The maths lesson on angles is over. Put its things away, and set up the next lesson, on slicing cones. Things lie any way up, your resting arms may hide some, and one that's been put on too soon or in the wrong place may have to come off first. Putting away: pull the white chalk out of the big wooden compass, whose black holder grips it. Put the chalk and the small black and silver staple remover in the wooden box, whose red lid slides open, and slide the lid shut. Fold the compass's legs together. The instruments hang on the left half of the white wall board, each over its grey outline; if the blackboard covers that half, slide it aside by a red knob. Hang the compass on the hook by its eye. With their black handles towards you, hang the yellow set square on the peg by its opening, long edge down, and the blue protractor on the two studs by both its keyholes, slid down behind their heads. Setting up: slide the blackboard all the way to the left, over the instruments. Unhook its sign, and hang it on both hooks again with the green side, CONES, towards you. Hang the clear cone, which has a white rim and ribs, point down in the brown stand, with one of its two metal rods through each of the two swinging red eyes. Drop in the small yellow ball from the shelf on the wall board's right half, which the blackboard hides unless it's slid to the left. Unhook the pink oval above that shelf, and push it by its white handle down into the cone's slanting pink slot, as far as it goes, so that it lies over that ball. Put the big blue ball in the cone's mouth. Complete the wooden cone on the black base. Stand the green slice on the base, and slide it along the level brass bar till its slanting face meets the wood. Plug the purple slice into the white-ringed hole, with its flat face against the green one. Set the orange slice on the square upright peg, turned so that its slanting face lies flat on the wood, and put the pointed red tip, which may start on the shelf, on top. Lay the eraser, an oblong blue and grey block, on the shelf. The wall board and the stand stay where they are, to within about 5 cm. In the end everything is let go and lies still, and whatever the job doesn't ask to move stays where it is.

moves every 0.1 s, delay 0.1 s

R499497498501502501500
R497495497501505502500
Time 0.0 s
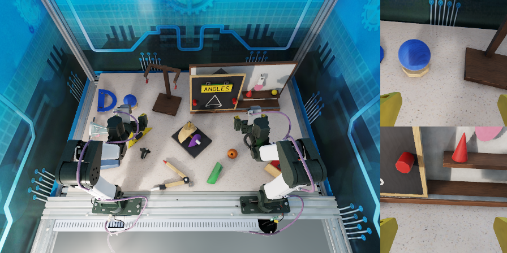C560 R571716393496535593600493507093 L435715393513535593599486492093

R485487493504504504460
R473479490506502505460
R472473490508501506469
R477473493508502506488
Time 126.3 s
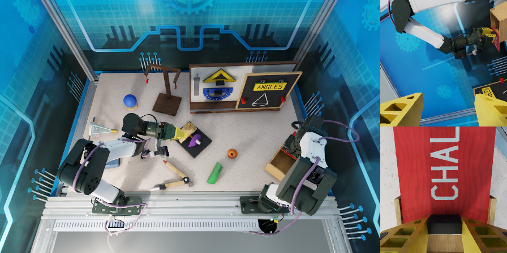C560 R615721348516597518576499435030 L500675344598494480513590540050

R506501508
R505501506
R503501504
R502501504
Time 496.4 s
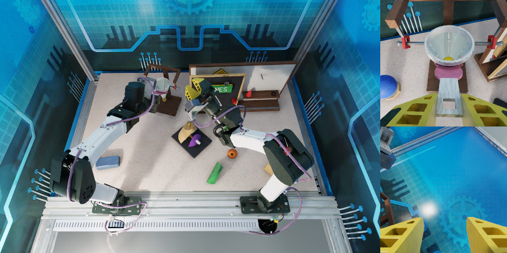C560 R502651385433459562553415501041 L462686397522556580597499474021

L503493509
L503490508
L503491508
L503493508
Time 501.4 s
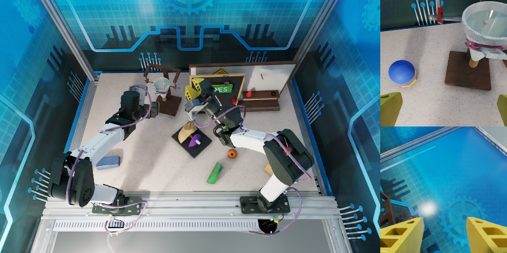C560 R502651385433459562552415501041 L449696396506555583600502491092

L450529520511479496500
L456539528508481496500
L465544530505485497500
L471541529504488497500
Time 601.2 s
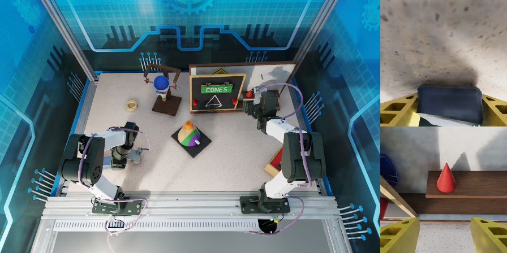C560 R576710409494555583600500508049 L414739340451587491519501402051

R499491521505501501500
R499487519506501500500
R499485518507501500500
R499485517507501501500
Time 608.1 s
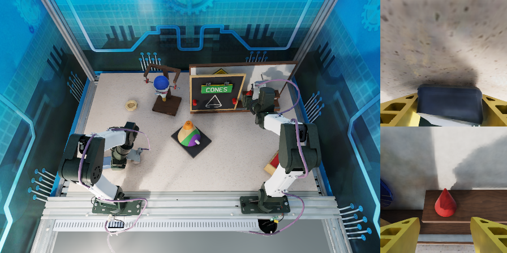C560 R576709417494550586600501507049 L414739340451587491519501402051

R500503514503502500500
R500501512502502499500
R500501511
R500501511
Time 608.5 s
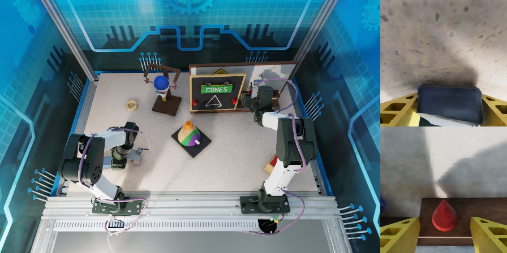C560 R576712422494549587600501507049 L414739340451587491519501402051

R500502508
R499504507
R499504507
R499502507
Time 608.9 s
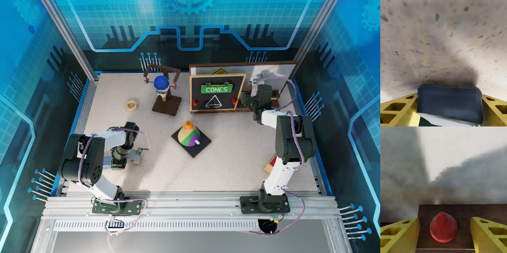C560 R576713424494549587600501506049 L414739340451587491519501402051

R499501505
R499499503
R499499502
hold
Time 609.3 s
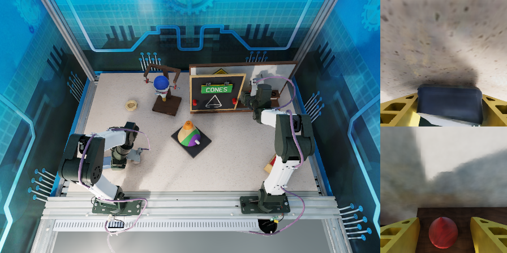C560 R576713425494549587600501506049 L414739340451587491519501402051

hold
hold
hold
hold
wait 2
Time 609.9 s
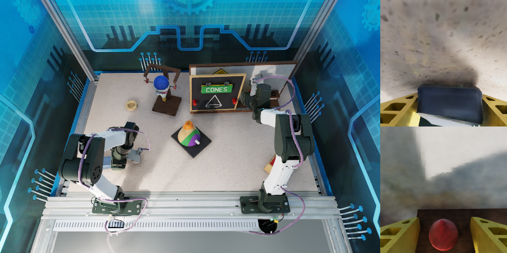C560 R576713426495548587600500505049 L414739340451587491519501402051

R500500500500500501495
R500500500500500501495
R500500500500500500492
R500501500500499500492
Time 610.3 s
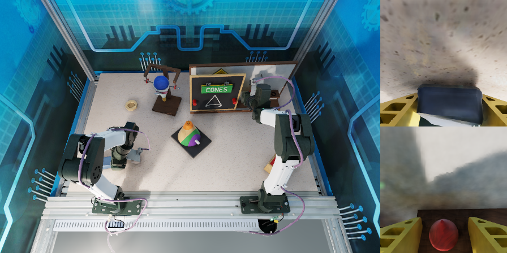C560 R576713426496548587600500505043 L414739340451587491519501402051

R500501500500499500492
R500501500500499500492
R500500499500499500492
R500500499500499500492
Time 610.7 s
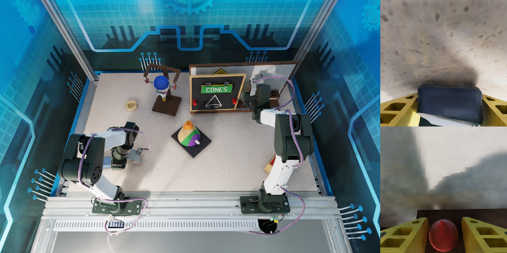C560 R576713426496548587600500505031 L414739340451587491519501402051

R500500499500499500492
R500501499500499500492
R500501499500499500492
R500501499500499500495
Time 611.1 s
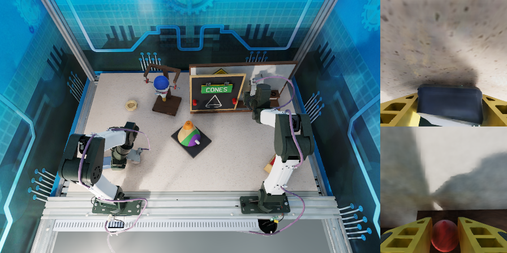C560 R576713426496548588600500505025 L414739340451587491519501402051

R500501499499499500495
R500502498499499500506
R500501499
R500501499
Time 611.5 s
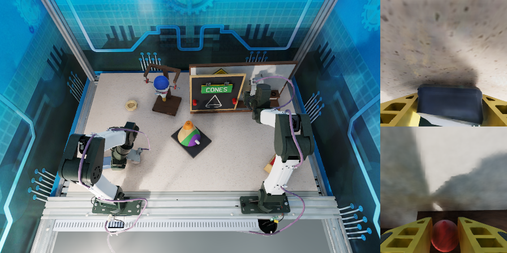C560 R576713426496548588600500505025 L414739340451587491519501402051

R500501499
R500501499
hold
R500502499
hold
hold
hold
R501501499
R501501499
R500501499
hold
hold
R501501499
R501501499
R500501499
hold
R500501499
hold
R500501499
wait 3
R501495494498500500500
R500489489496500500500
R499487475495499500500
R498487460495498500500
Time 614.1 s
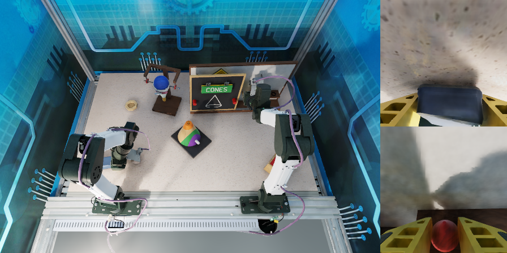C560 R576713425496550587600500505025 L414739340451587491519501402051

R494484451497495500500
R490487448498492501500
R488491454498491501500
R485492455499490500500
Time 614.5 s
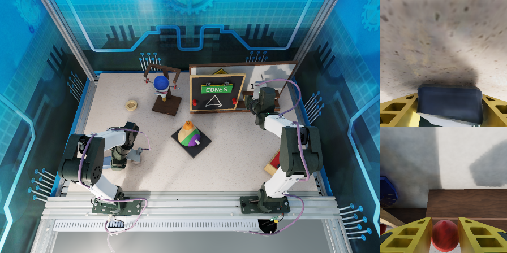C560 R575706414493550586600501508025 L414739340451587491519501402051

R482493453499489500500
R486497463499491500500
R484499470498491500500
R481502474497491499500
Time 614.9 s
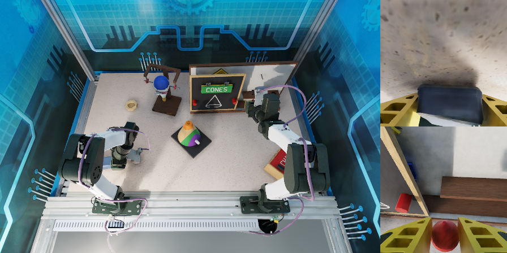C560 R573703404487549586599501514025 L414739340451587491519501402051

R475505469496489499500
R470503465496488499500
R464499466498486499500
R459497467498484499500
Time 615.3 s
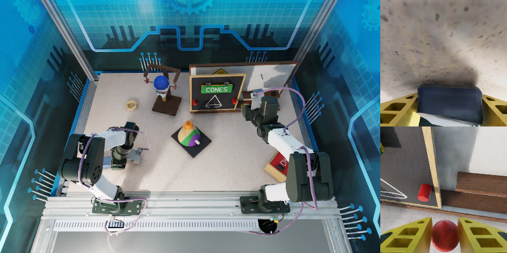C560 R566701397480550584597501523025 L414739340451587491519501402051

R458497469498483499500
R458498469498483499500
R458499470497484499500
R457498470497483499500
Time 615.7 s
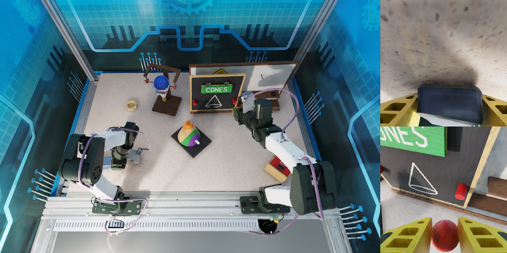C560 R555697391468549581593500536025 L414739340451587491519501402051

R469499476498487499500
R470495476499487500500
R468489476500487500500
R460485473501484500500
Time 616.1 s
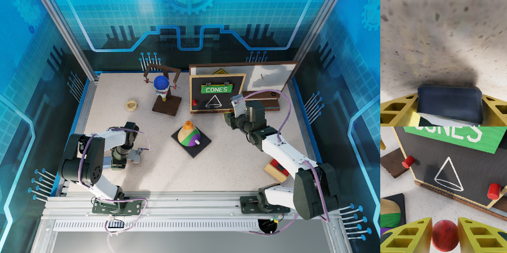C560 R543697384457552574587500550025 L414739340451587491519501402051

R468485478502487500500
R470482480503487501500
R468481479503487501500
R462478476503484501500
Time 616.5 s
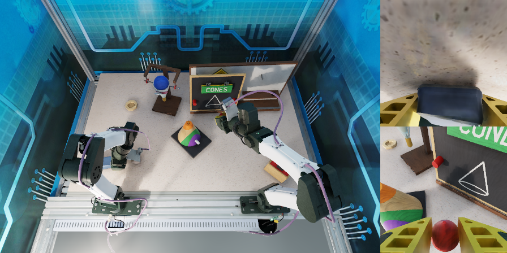C560 R533695378448552568579500561025 L414739340451587491519501402051

R459477478503484502500
R461478481503485502500
R467484485502486501500
R472491489500488500500
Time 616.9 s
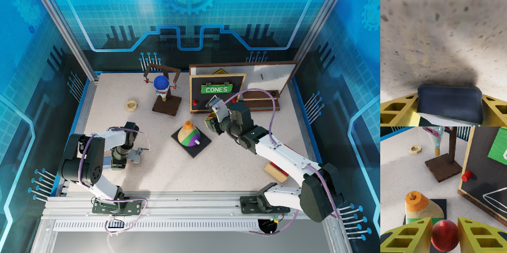C560 R520689373437549561570499572025 L414739340451587491519501402051

R469495495499487499500
R462494499499486499500
R469494499500488500500
R472492503501490501500
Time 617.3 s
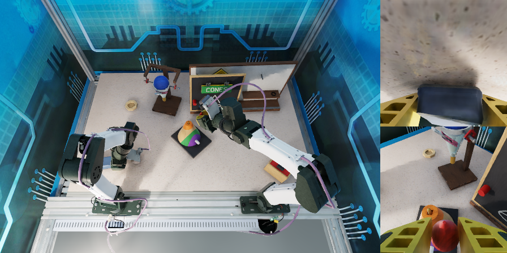C560 R512687373432549555563499578025 L414739340451587491519501402051

R475491506502491501500
R473489510503492502500
R478498504502493501500
R485506498501494501500
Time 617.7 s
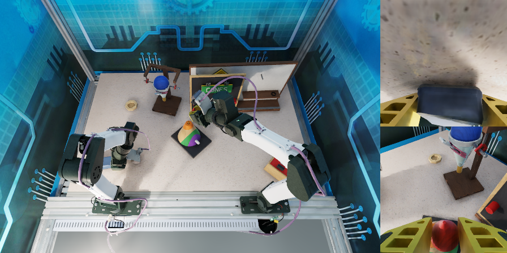C560 R504685377428549550557499582025 L414739340451587491519501402051

R488509496501495501500
R490507497502495502500
R491507496502495501500
R492509494501496501500
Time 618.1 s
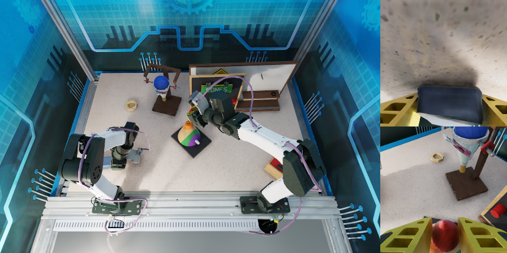C560 R502688378428549548555499583025 L414739340451587491519501402051

R494511493500496500500
R495513492500496500500
R496516491499496500500
R496515491499497500500
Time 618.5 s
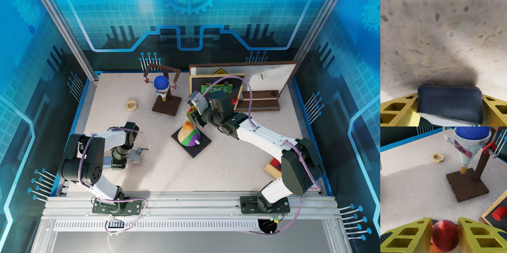C560 R501688378427549548555499584025 L414739340451587491519501402051

R496513492499497500500
R496510492500497500500
R496509493500497500500
R496509493500497500500
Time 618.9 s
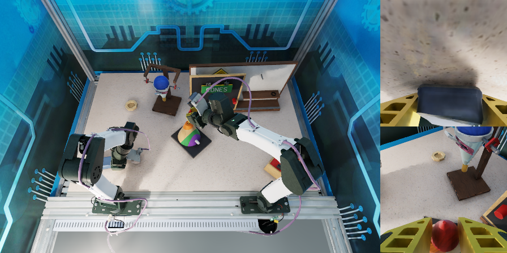C560 R501690378427549548554499584025 L414739340451587491519501402051

R496509492500497500500
R497509492
R497509492
R497509492
R497509493
R497508493
R497507494
R497504495
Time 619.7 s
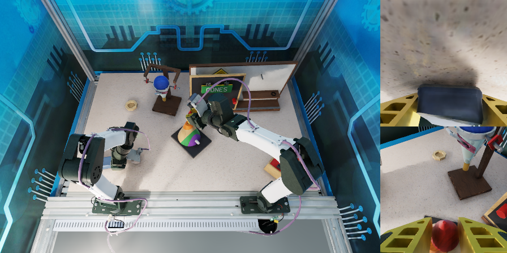C560 R501691377427549547554499584025 L414739340451587491519501402051

R497505495
R497505495
R497505494
R498505494
R498505495
R498505495
R498505495
R498505495
R498505495
R498504495
R498502497
